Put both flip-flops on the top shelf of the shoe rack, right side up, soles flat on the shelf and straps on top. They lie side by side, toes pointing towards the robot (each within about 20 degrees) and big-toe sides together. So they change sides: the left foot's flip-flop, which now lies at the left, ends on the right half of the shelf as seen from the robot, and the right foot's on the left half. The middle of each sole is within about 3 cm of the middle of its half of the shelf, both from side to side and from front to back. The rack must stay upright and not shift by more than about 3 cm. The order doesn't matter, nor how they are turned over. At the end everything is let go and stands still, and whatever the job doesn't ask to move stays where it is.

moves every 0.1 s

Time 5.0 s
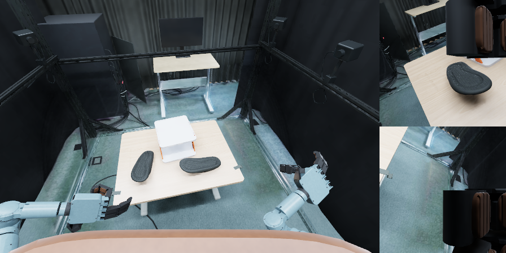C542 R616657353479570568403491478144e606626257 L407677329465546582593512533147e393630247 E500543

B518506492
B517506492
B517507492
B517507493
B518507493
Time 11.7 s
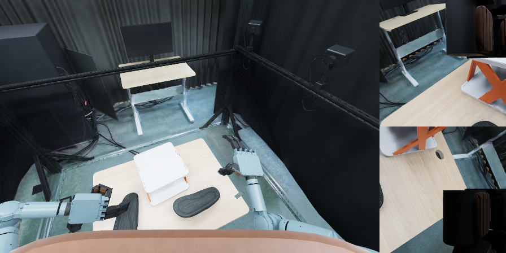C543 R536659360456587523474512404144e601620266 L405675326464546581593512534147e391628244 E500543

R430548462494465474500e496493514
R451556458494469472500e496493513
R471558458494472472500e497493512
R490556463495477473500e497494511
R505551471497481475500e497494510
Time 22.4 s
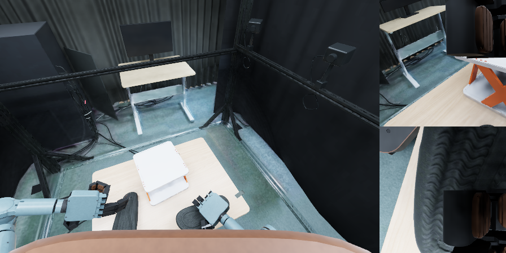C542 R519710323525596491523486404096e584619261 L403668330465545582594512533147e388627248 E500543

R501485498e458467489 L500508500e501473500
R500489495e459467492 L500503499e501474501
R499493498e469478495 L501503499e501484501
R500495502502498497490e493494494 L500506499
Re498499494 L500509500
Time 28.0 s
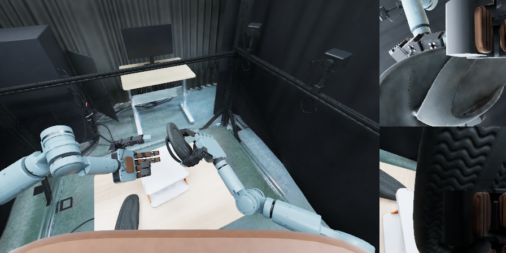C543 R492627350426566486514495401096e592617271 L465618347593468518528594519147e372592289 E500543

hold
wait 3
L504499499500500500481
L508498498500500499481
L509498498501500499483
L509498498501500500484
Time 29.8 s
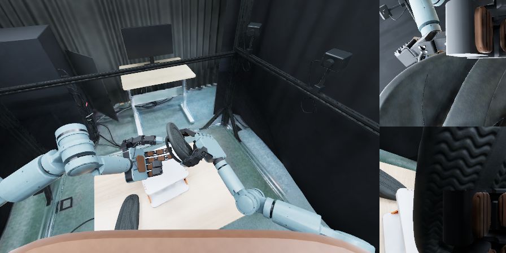C543 R492627350426566486514495401095e592617271 L476615346593467518529593520091e382593292 E500543

L506498500
L504498500
L504498501
L504498501
L504498500
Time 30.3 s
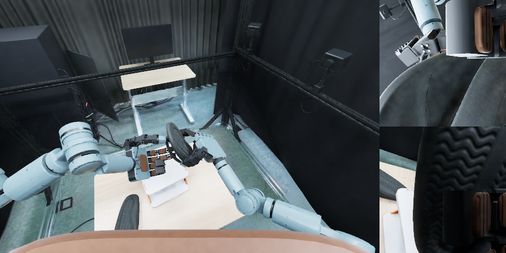C543 R492627350426566486514495401095e592617271 L479614347593467518529593520091e384593293 E500543

L503499500
L503499500
L503499500
L503499500
L502499500
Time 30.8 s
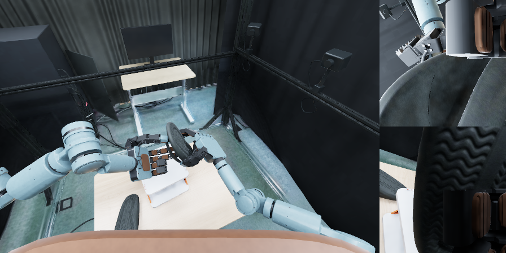C543 R492627350426566486514495401095e592617271 L480614347593467518530593520091e386593294 E500543

L502499500
hold
hold
hold
L500499501500500500480
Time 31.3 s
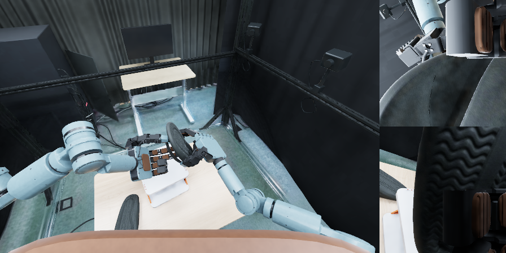C543 R492627350426566486514495401095e592617271 L480613347593467518530593520083e386593294 E500543

L500499502500500500480
L500499502
hold
L500499502500500500484
L500499503500500500484
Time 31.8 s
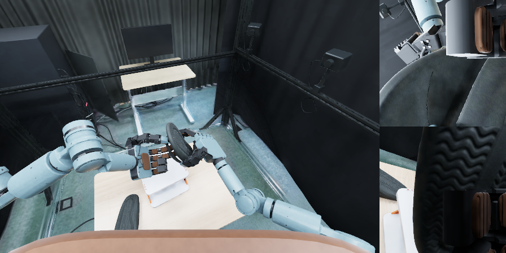C543 R492627350426566486514495401095e592617271 L480613348593467518529594520059e386593294 E500543

L500499503
hold
L500500501500500500486
L500500502500500500485
L500499501500501500460
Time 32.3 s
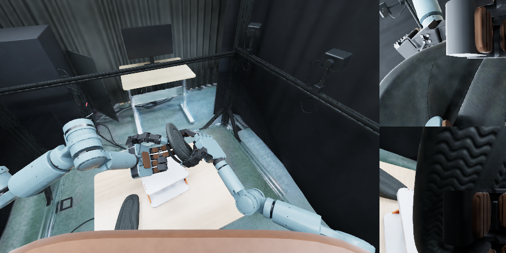C543 R492627349426566486514495401095e592617271 L480613349593467518530593521038e387593294 E500543

L500499500500500500462
L500500500500500500475
L500500500500500500477
L499500500500500500477
L500500500500500500477
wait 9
R500500500500500500514
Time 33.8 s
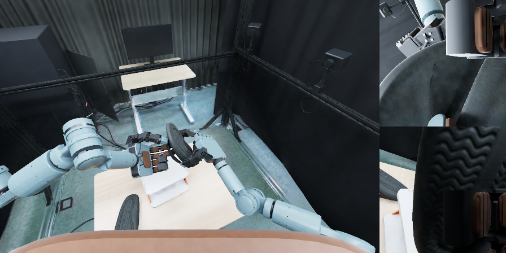C543 R492627349426566486514495401095e592617271 L481612349592466518530593521032e387592294 E500543

R500500500500500500512
R500500500500500500510
R500500500500500500505
L500500500500500500479
L500500500500500500481
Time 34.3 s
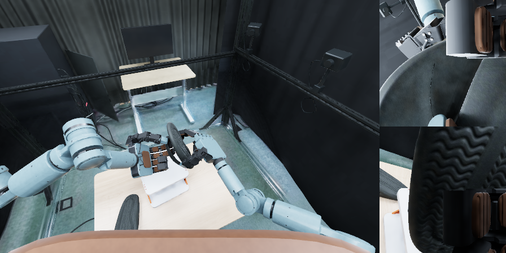C543 R492628349426566486514495401097e592617271 L481612349592466518530593521028e387592294 E500543

L500500500500500500482
L500500500500500500482
hold
R500500500500500500524
R500500500500500500524
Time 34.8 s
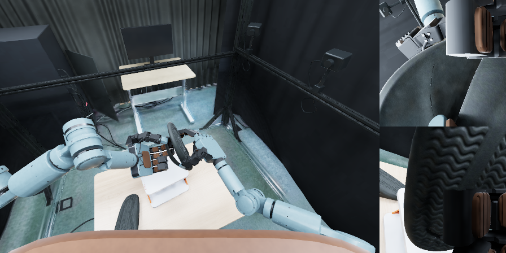C543 R492628349426566486514495401111e592617271 L480612349592466518530593521026e387592294 E500543

R500499500500500500507 L500500500500500500483
L500500500500500500484
L500499500500500500485
L500499500500500500485
R500500500500500500522
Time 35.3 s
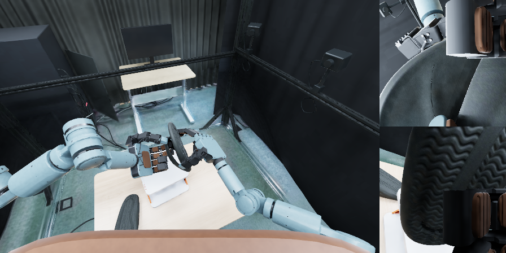C543 R492627349426566486514495401122e592617271 L480612349592466518530593521024e387593294 E500543

R500500500500500501522
R500500500500500500508
hold
hold
hold
R503499500 L497501500
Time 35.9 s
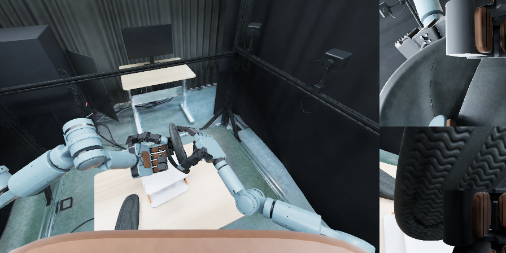C543 R492627349426566486514495401137e592617271 L480613349593467518530593521023e386593294 E500543

R506498500 L494502499
R507498501 L493503499
R506498501 L494502500
R505498501 L494502500
R505499500 L495501500500500500491
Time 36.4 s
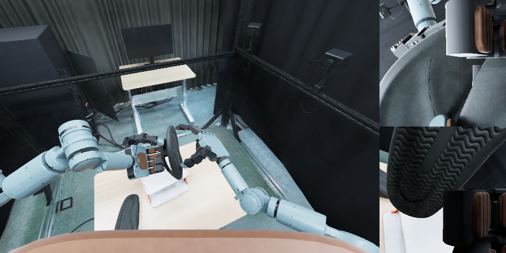C543 R495625350425565486514496401137e595617271 L477614349593467518529593520017e383593293 E500543

R505499500 L496501500500500500492
R504499500 L496501500500500500492
R503499500 L496501500
R503499501 L497500500
R503499501 L498500500
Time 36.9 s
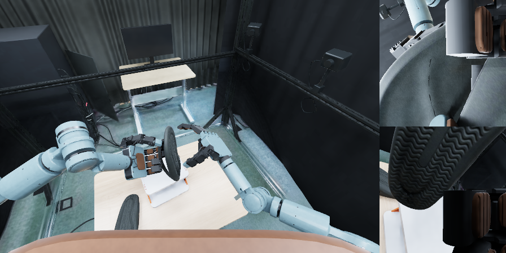C543 R497625350425565486514496401137e597617270 L475615349593467518529594520016e381593293 E500543

R502499500 L497501500
R502499500 L497501500
R502499500 L498500500
R502500500 L498500500
R502500500 L498500500
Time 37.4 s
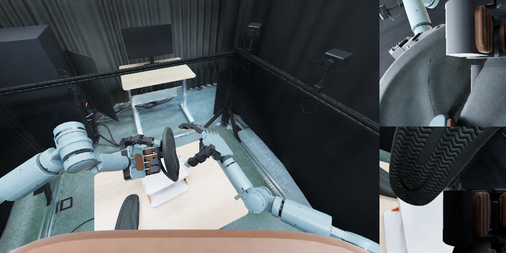C543 R498625350425565487514496401137e598617270 L474615348593467518529594520016e380593292 E500543

R502499500 L498500500
R502499500 L498501500
R503499500 L497501500
R503499500 L498500500
R502500500 L498500500
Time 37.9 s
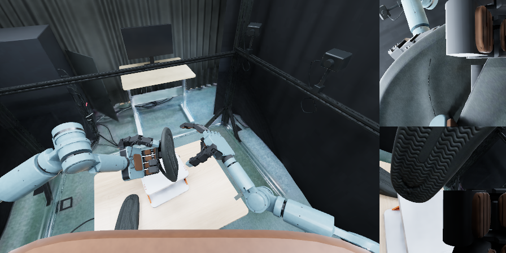C543 R499624350425565486514496401137e599617270 L473616348593467518529594520016e379593292 E500543

R502500500 L498500500
R502499501 L498500500
hold
hold
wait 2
L499501502e500500500
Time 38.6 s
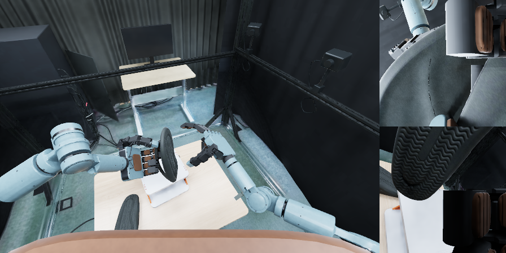C543 R500624350425565486514495401137e600617270 L472616348593467517529594520016e378593291 E500543

L498503505501499501492e500501499
L496506509503498503492e502502499
L494510513505498504492e502504498
L492514517506498505492e502505497
L490517520507497507492e503505497
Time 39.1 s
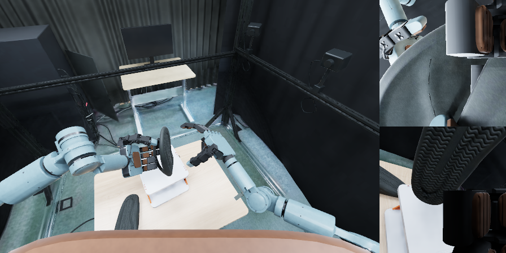C543 R500624350425565486514495401137e600617270 L468621356594473519521593530016e379595290 E500543

L487519521508497509492e504506497
L486521521509498511492e504507496
L485523521509498512492e505508496
L484525519510499514492e506509495
L483526518511500516492e505509494
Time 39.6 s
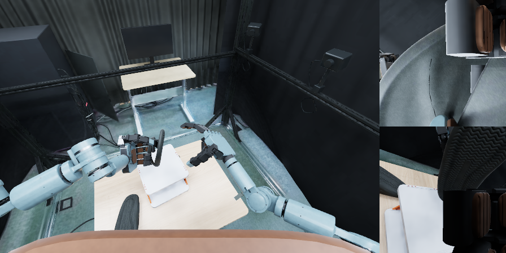C543 R500624350425565486514495401137e600617270 L460633368598493518498588548016e382599288 E500543

L484527515511502517492e506509494
L485528513511503519492e506509494
L486528510511504520493e507509494
L489528506511507521493e506509493
L491529503510508523493e506509493
